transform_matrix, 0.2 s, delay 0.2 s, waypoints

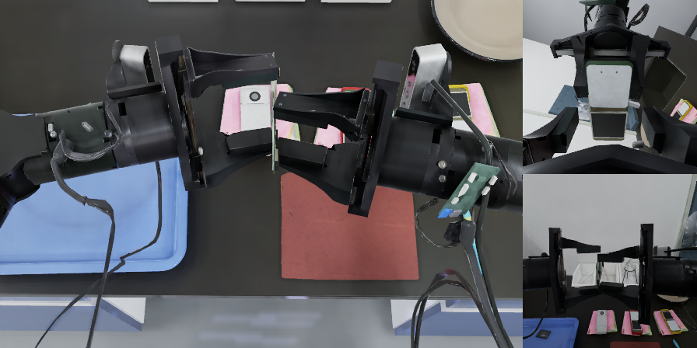R 216 -22 429, 26 96 -7, 29 0 96, 41. L 244 2 419, 25 -97 -7, -30 -1 -95, 71. Camera 5 -2 854, 38 1 -93, 0 -100 -1
right matrix: -0.920 0.288 0.264 0.216 0.275 -0.005 0.961 -0.022 0.278 0.958 -0.075 0.429; gripper: 0.041
left matrix: -0.920 -0.302 0.248 0.244 -0.259 -0.006 -0.966 0.002 0.293 -0.953 -0.073 0.419; gripper: 0.071

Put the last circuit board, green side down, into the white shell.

right matrix: -0.923 0.289 0.256 0.216 0.269 0.008 0.963 -0.022 0.276 0.957 -0.085 0.429; gripper: 0.000
left matrix: -0.919 -0.299 0.259 0.245 -0.267 -0.013 -0.964 0.003 0.291 -0.954 -0.068 0.419; gripper: 0.068
